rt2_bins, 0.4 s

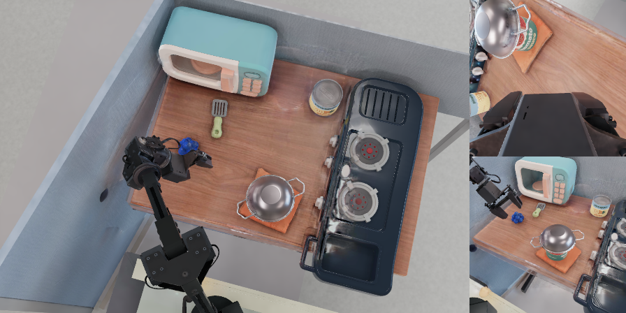R 269 120 105, 14 -58 -80, -46 68 -57, 55. Camera 7 -35 1281, 25 7 -96, 28 -96 0

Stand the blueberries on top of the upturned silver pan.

0 145 141 128 174 121 90 2
